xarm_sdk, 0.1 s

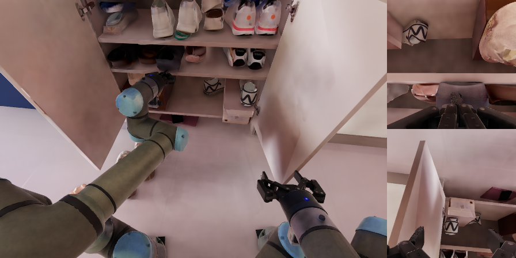R 149 -198 246, 85 -12 -51, 10 99 -6, 88. L 617 147 305, 92 -28 -28, 29 96 0, 1. Camera -66 53 746, 63 -1 -78, -6 -100 -3
right.set_servo_cartesian([148.8, -197.9, 245.6, -172.9, 59.1, -179.5])
right.set_gripper_position(850)
left.set_servo_cartesian([616.9, 147.3, 304.8, -179.2, 73.9, 163.8])
left.set_gripper_position(6)

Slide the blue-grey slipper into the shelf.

left.set_servo_cartesian([649.9, 141.9, 304.8, -179.2, 74.0, 163.9])
left.set_gripper_position(4)
